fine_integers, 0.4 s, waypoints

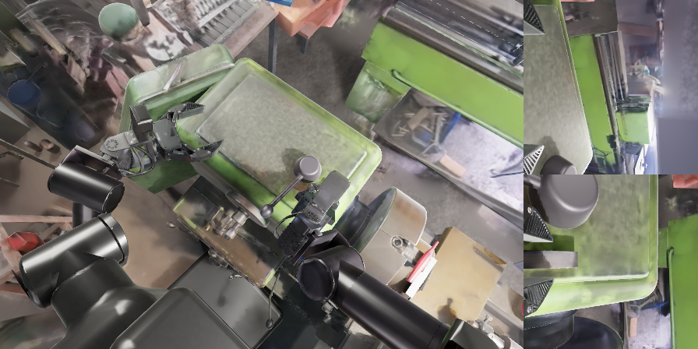R 469 30 34, 63 9 -77, 14 -99 0, 38. L 372 341 134, 93 -25 -28, -26 -97 0, 103. Camera 220 16 794, 20 22 -96, 73 -68 0
46903,3025,3401,-29013,-2082,-10436,3837,37242,34055,13400,23778,-3093,17818,10300

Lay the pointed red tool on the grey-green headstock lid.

47207,-763,8281,-28927,-2090,-10547,3856,37242,34055,13400,23778,-3093,17818,10300
